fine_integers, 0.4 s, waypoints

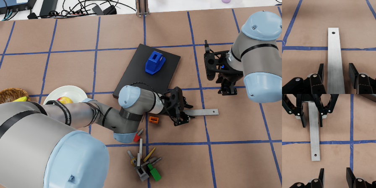R 488 -280 149, 2 0 -100, 100 -1 2, 40. L 437 -190 22, 0 -79 -61, -100 0 0, 44. Camera 171 -20 808, 41 4 -91, -2 -100 -5
48828,-28042,14900,22221,21995,139,3977,43672,-18953,2164,16796,-16697,8222,4428

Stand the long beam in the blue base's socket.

48871,-28003,14885,22223,21990,142,3923,43862,-19556,1764,16779,-16686,8271,4403
